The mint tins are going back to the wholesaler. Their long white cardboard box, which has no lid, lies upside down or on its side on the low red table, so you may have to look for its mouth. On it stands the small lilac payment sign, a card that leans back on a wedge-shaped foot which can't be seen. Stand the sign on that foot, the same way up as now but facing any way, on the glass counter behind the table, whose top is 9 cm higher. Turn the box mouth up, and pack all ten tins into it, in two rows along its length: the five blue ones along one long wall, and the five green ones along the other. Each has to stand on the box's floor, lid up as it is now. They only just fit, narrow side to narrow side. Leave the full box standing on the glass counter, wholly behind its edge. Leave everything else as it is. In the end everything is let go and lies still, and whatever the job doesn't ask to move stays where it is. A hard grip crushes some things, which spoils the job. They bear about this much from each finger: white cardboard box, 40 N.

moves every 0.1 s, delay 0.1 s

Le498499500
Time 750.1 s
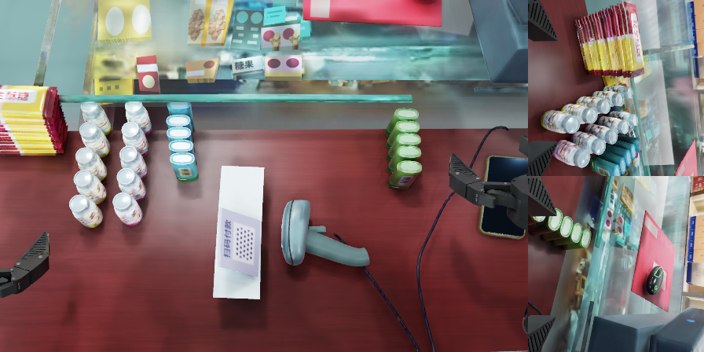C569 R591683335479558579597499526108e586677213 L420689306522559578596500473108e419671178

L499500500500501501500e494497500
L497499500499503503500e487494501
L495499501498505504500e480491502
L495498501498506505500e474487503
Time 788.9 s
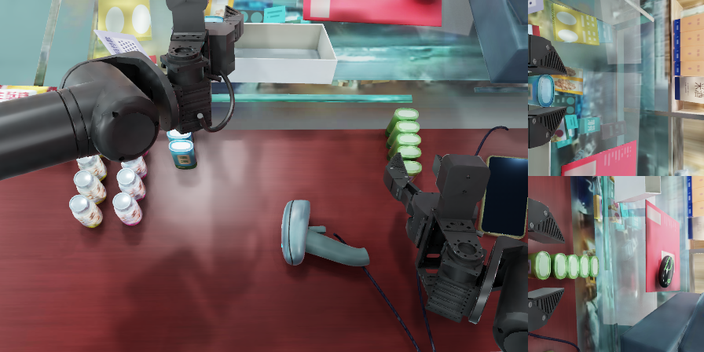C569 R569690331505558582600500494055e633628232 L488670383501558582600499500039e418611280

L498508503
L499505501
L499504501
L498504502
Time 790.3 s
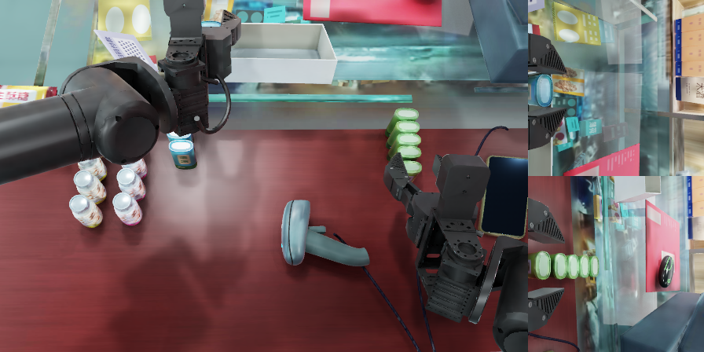C569 R569690331505558582600500494055e633628232 L487675385501558582600499500050e419613280

L500500500500500500506
hold
hold
hold
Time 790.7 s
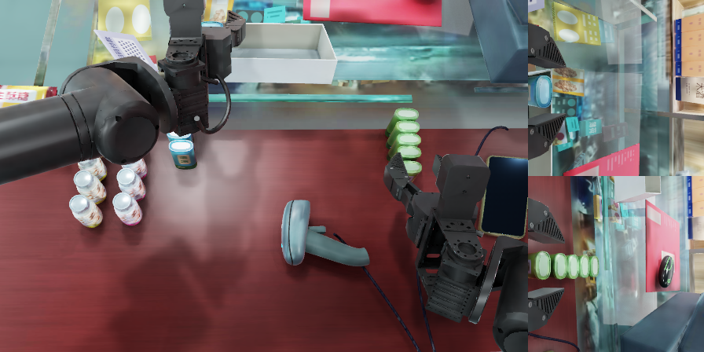C569 R569690331505558582600500494055e633628232 L487675385501558582600499500056e418613280

hold
L499492491
L498485482
L496482475
L496484471
L495489468
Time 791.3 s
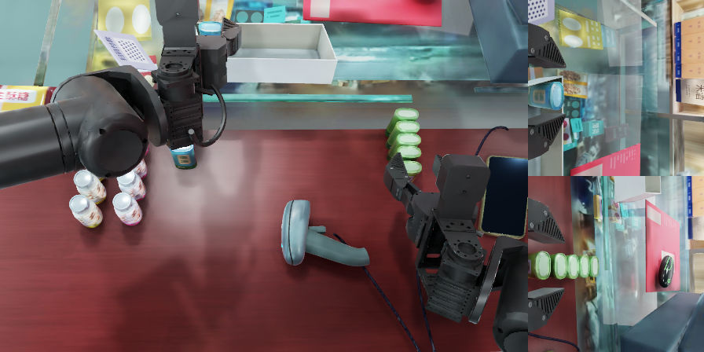C569 R569690331505558582600500494055e633628232 L485670375500558581600500501056e412611277

L495492467
L494497467
L494501466
L493506466500500500500
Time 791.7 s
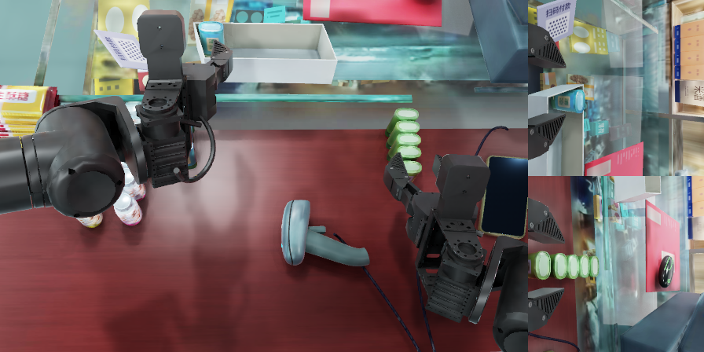C569 R569690331505558582600500494055e633628232 L482668362500557582600499501056e404611272

L492510466
L492514467
L492516468
L492521470499499500500
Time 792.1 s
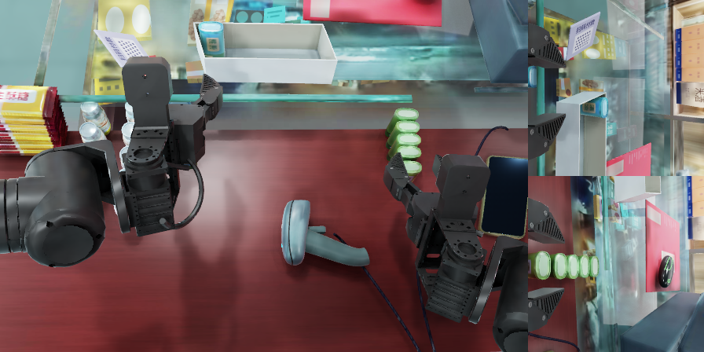C569 R569690331505558582600500494055e633628232 L478672350500556583600499501056e399614268

L493525472
L496517483
L496518489
L496518492
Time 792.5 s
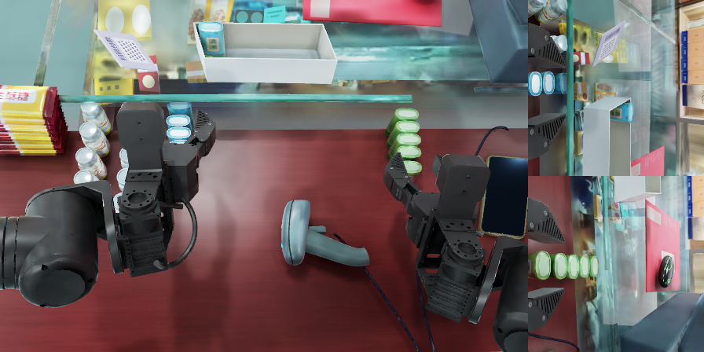C569 R569690331505558582600500494055e633628232 L477678343499556583600499502056e396618265

L495522489
L497513494
L498511498
L498511500
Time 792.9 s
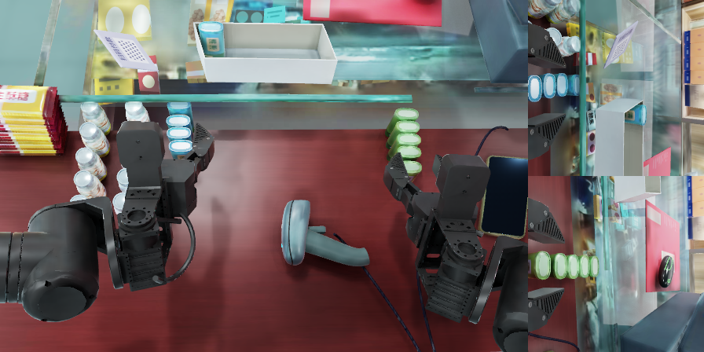C569 R569690331505558582600500494055e633628232 L475685340499557582600499502056e396621265

L498512498
L499510499
L500508499
L499508499
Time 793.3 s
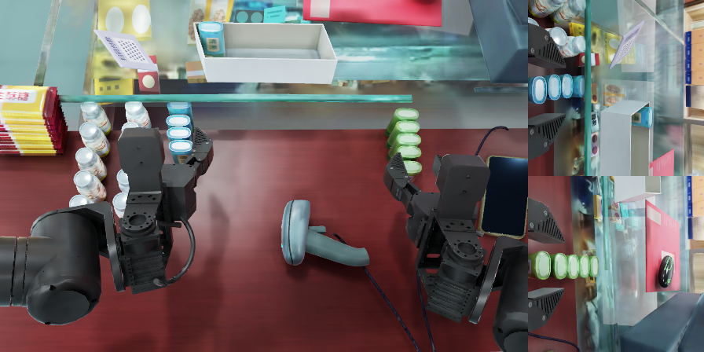C569 R569690331505558582600500494055e633628232 L475688339499557582600499502056e397623265

L499508499
L499508499e503500503
L500505500e503498503
hold
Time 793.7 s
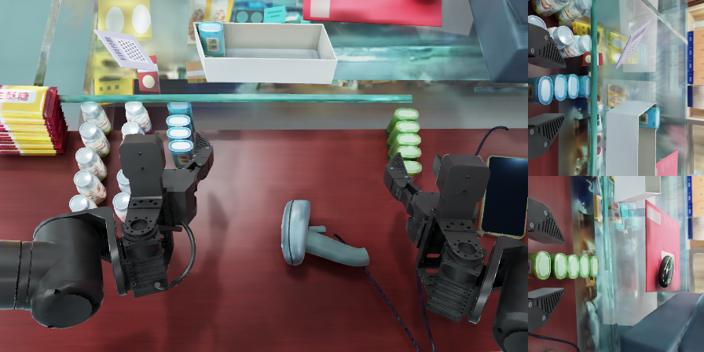C569 R569690331505558582600500494055e633628232 L475691339499558582600499502056e397624265

hold
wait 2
L499506503
L500510505
L499512504
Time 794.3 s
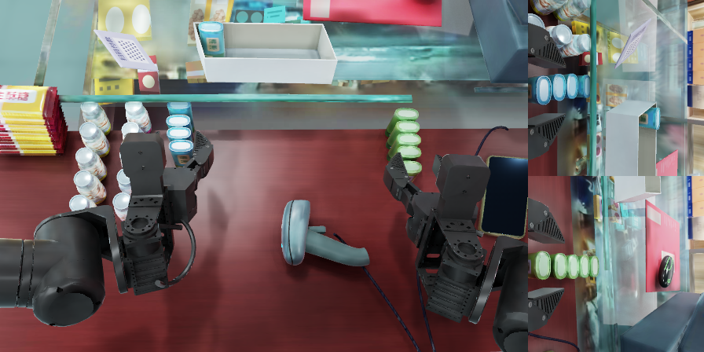C569 R569690331505558582600500494055e633628232 L475693340499557582600499502056e398624266

L500507502
L500506502
L500507502
L500508502
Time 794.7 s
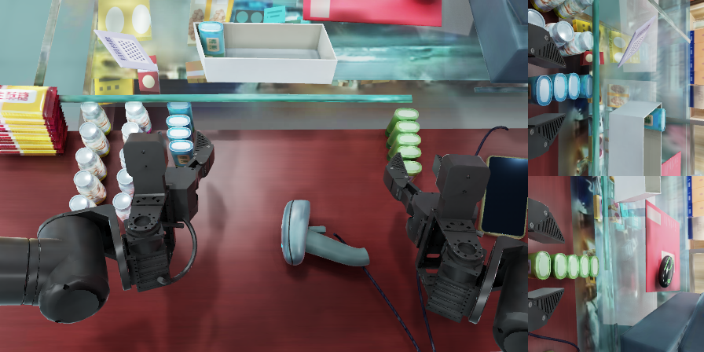C569 R569690331505558582600500494055e633628232 L475695342499557582600499502056e399625266

L500507502
L500507502
L499506502
L500504501500500501474
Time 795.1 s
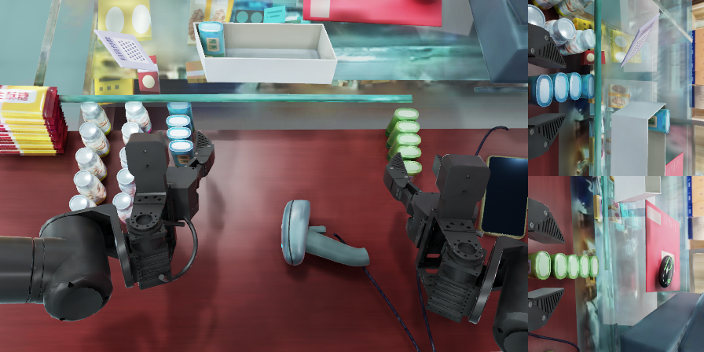C569 R569690331505558582600500494055e633628232 L475698343499557582600499502056e400626266

L500502500500500500474
L500501499500500500480
L500501499500500500492
L500501499500500500492
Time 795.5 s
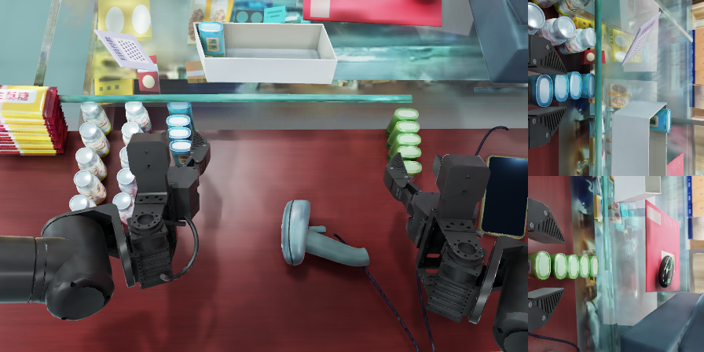C569 R569690331505558582600500494055e633628232 L475698343499557582600499502040e400627267

L500501499499500500492
hold
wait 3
L500488498
L501475497
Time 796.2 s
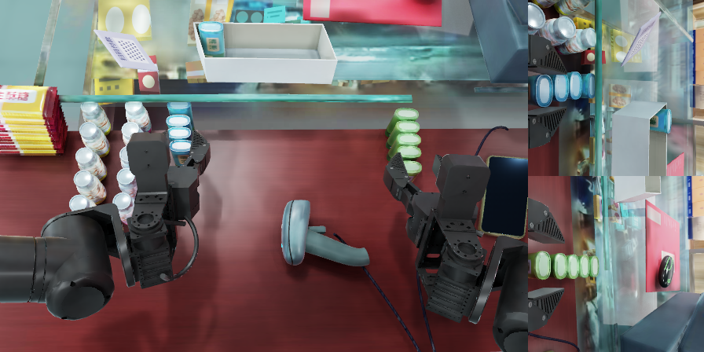C569 R569690331505558582600500494055e633628232 L475698342498559581600500502040e400625267

L506456501
L510443505
L515438513503500499490
L519437519503501499490
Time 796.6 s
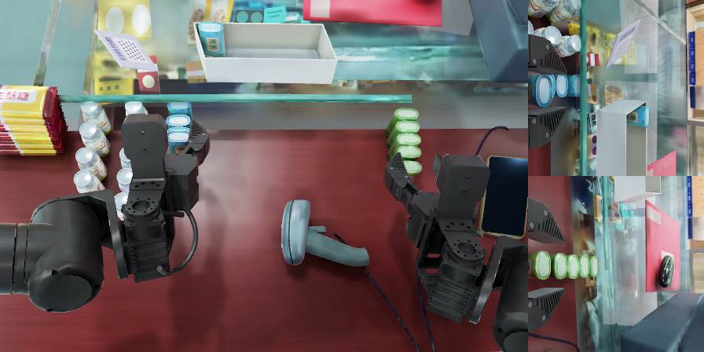C569 R569690331505558582600500494055e633628232 L477680343497559580600500503040e399617268

L522444526503501499490
L522450530503501499490
L519462531
L517468531
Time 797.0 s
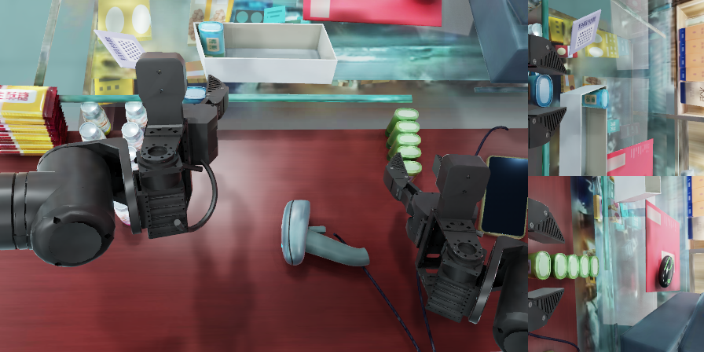C569 R569690331505558582600500494055e633628232 L485663352499559581600500501040e404608272

L516476530
L516477531
L515481533502501499490e521485511
L515483535e522487511
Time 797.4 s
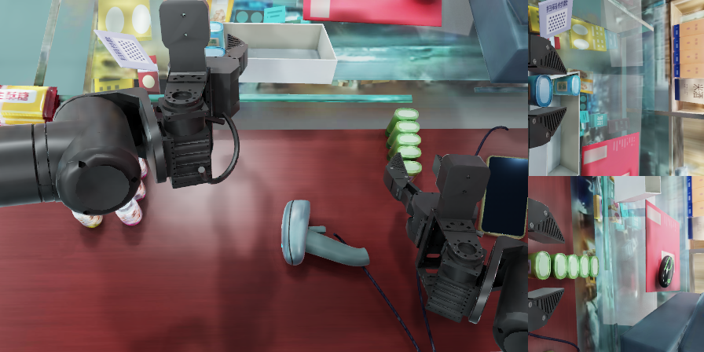C569 R569690331505558582600500494055e633628232 L492656364501558581600499500040e411604277

L510489533
L509493528
L508493523
L505494514
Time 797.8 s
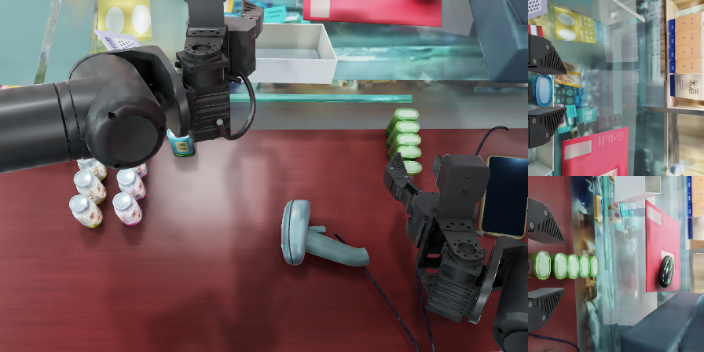C569 R569690331505558582600500494055e633628232 L496654375500558582600499500040e418601280

L504496511
L504497512
L504498511
L503498510
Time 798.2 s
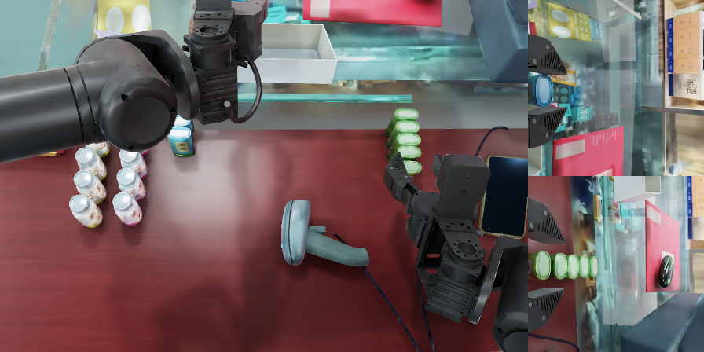C569 R569690331505558582600500494055e633628232 L497654379500558582600499500040e422601281

L504498508
L503498507
L503498507
L503498508
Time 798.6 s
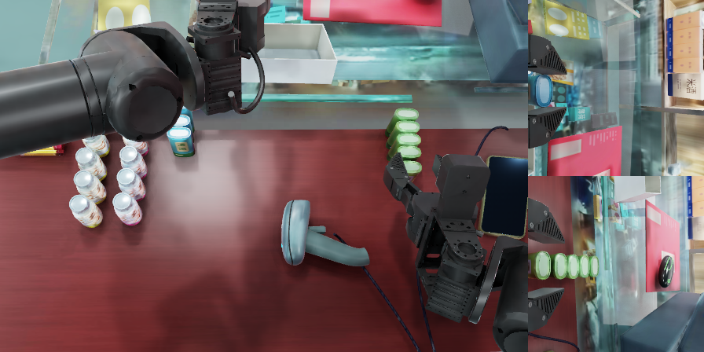C569 R569690331505558582600500494055e633628232 L498654382500558582600499500040e424601282

L503498506
L502498503
L502498501
L502498501
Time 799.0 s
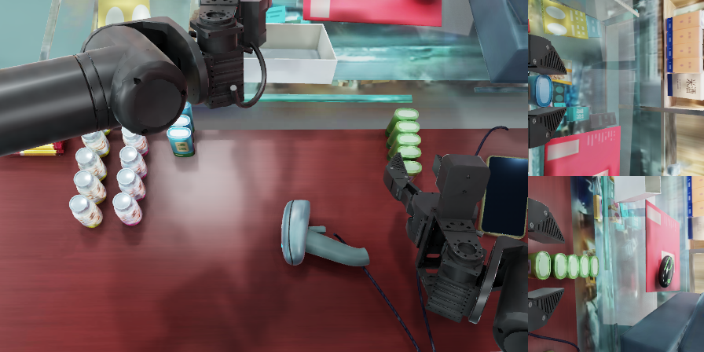C569 R569690331505558582600500494055e633628232 L499654383500557582600499500040e425602282

L502498501
L501498501
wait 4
L501506501
L501513503
L500523501
L499528500
L499521499
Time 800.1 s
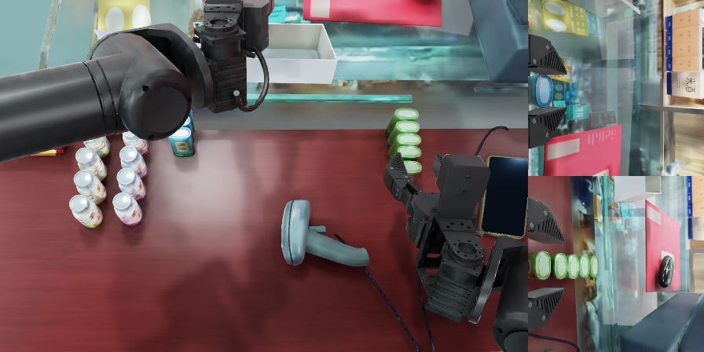C569 R569690331505558582600500494055e633628232 L499660384501557582600499500040e426604283

L498517500
L498516501
L498518500
L499512499
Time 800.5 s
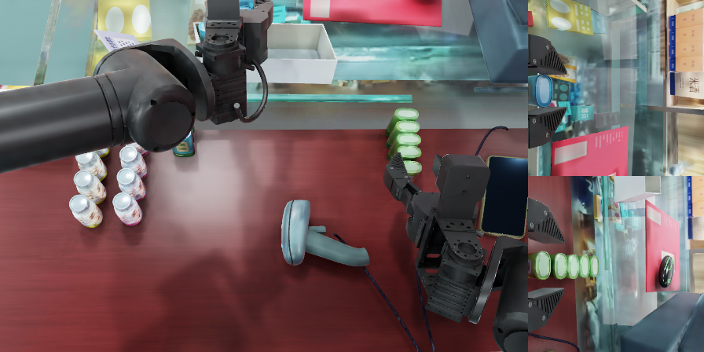C569 R569690331505558582600500494055e633628232 L499667384501557582600499500039e427608283

L498508501
L497508502
L496510501
L497506501
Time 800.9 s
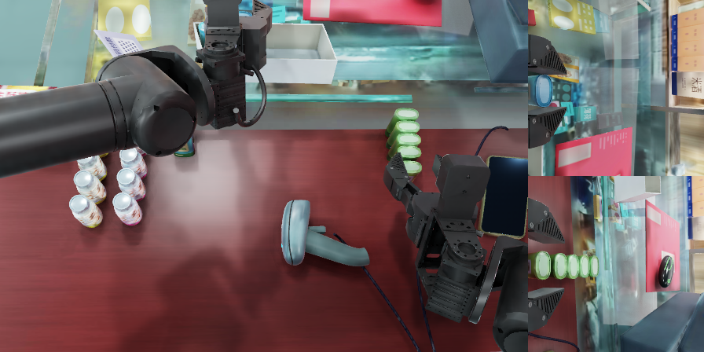C569 R569690331505558582600500494055e633628232 L499669385501557582600499500039e428609283

L497506501
L497506502
L497508501
L497507501
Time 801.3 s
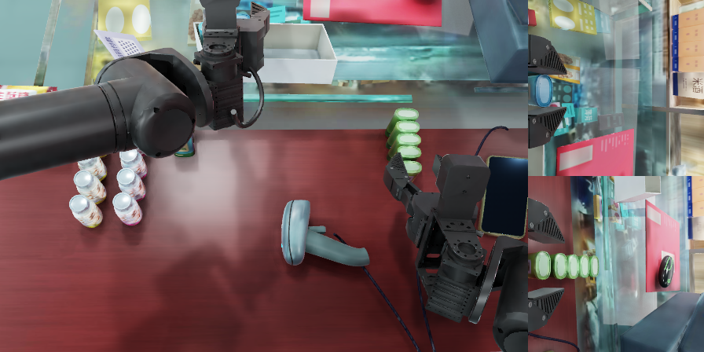C569 R569690331505558582600500494055e633628232 L498671385501557582600499500039e428610283

L498505501
L499503500
hold
hold
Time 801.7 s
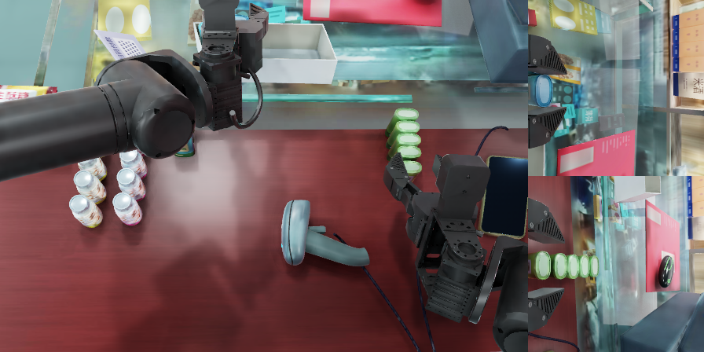C569 R569690331505558582600500494055e633628232 L497672386501557582600499500039e428611283

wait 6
L500500500500500500518
L500500500500500500518
L500500500499500500514
L500500500499500500506
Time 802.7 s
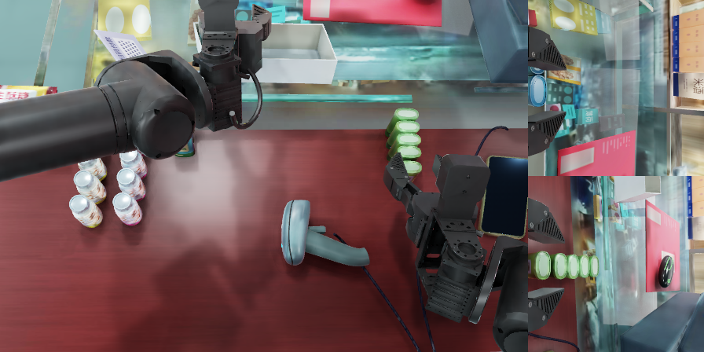C569 R569690331505558582600500494055e633628232 L497672385500557582600499500054e428611283

hold
hold
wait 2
L498492491
L495485483
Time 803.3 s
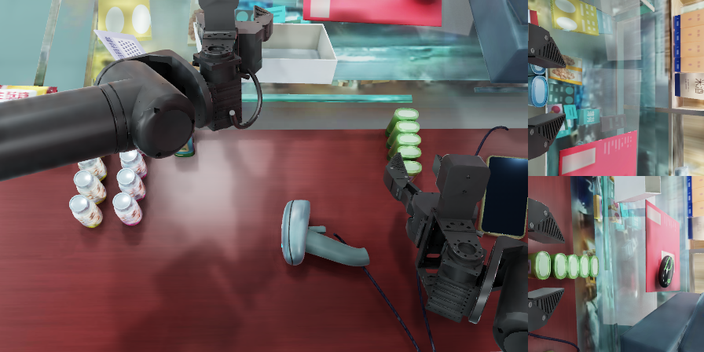C569 R569690331505558582600500494055e633628232 L497672384500558582600499500056e426610283

L492484475
L490487471
L488494469
L486497469
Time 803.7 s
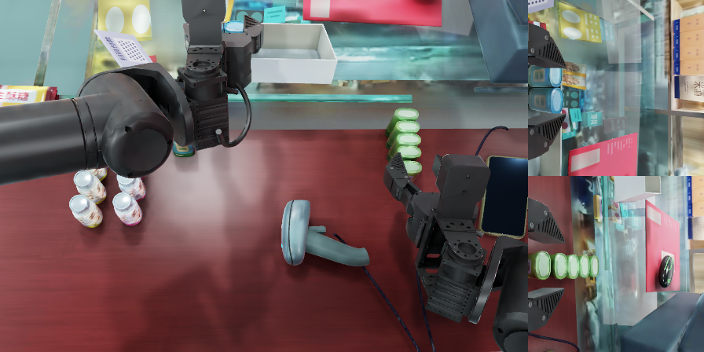C569 R569690331505558582600500494055e633628232 L492666374500558582600499501056e417608280

L484503468
L484506469
L484510469
L484512470
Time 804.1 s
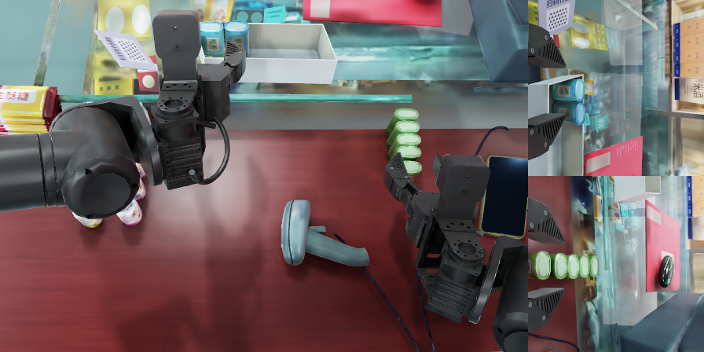C569 R569690331505558582600500494055e633628232 L486667362500557582600499500056e407608274

L483518470
L484521471
L484525474499500501500
L485527476
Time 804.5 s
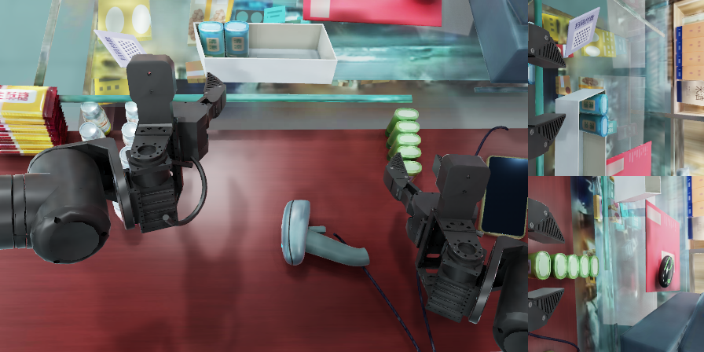C569 R569690331505558582600500494055e633628232 L479673352500556583600499500056e400612270

L488530481
L491528487
L493523490
L495514494
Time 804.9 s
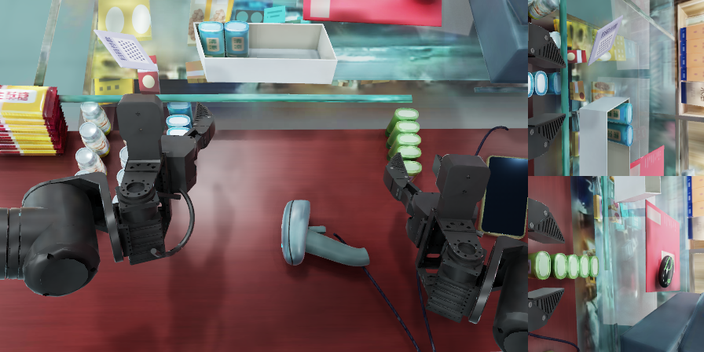C569 R569690331505558582600500494055e633628232 L475682346500557582600499500056e398616267

L497513497
L497512499
L497514498
L498512498
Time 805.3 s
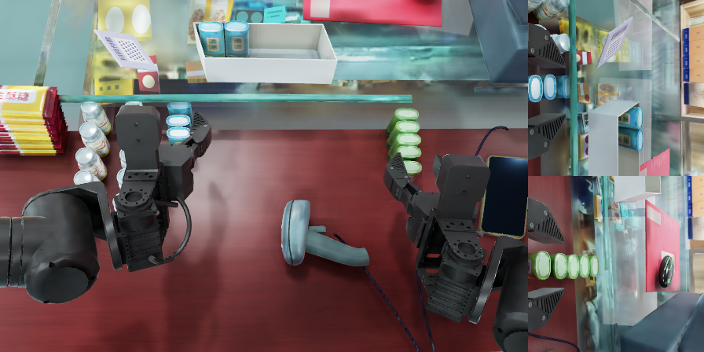C569 R569690331505558582600500494055e633628232 L474687346500557582600499500056e397618267

L499510498
L499509498
L499509498
L499510498
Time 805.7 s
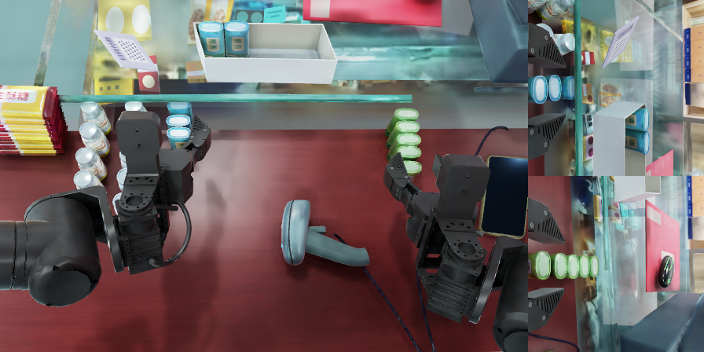C569 R569690331505558582600500494055e633628232 L474689346500557582600499500056e398620267

L499508498
L499505499
L499502499
L500502499
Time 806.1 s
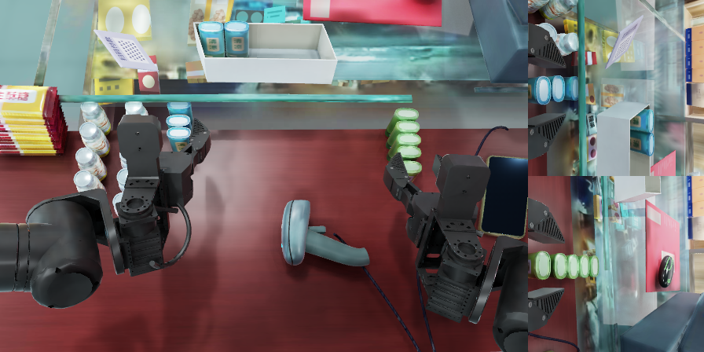C569 R569690331505558582600500494055e633628232 L474691345500557582600500500056e398621267

L500502499
L500502499
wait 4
L500506502
L500510504
L499512504500499500500
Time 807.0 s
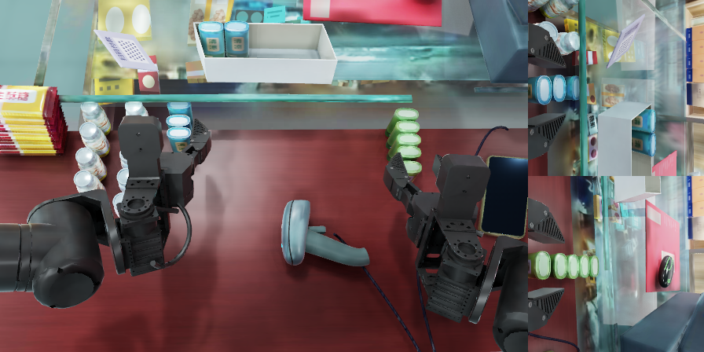C569 R569690331505558582600500494055e633628232 L474693346500557582600500500056e399621267

L499506503
L500505502
L500505503
L500507503
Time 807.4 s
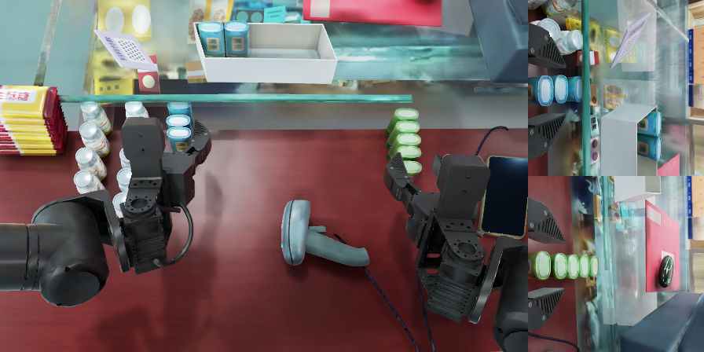C569 R569690331505558582600500494055e633628232 L474696347500557582600499501056e400623268

L500506503
L500506502
L500505502
L499503501500499500474
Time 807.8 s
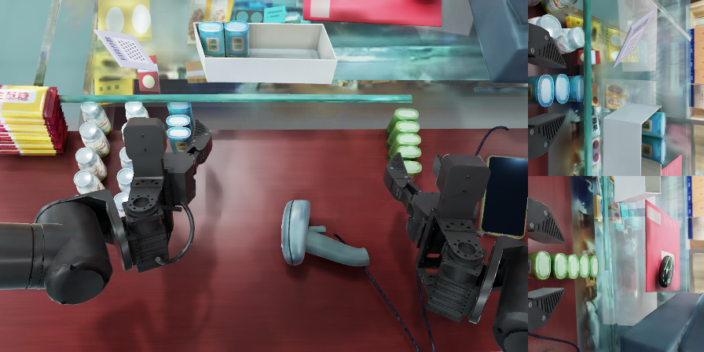C569 R569690331505558582600500494055e633628232 L474698348499557582600499501056e401624268

L500501500500499500474
L501500500500500500481
L500500501500500500492
L500500501500500500492
